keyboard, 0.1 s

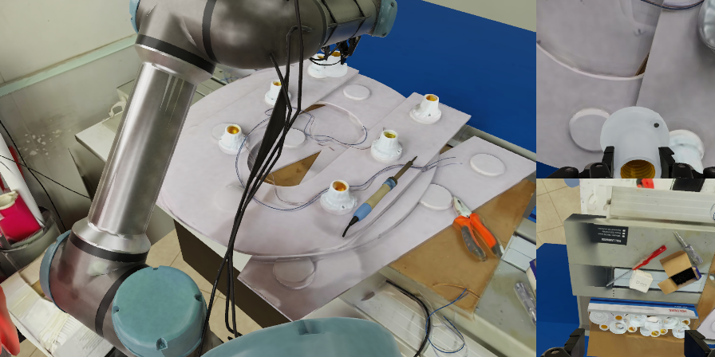R 567 293 174, 33 87 37, -78 3 63, 88. L 185 572 1075, 17 94 30, -86 -1 51, 43. Camera 768, 0 70 72, 100 0 0

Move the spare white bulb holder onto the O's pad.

L> d7 f2 x18
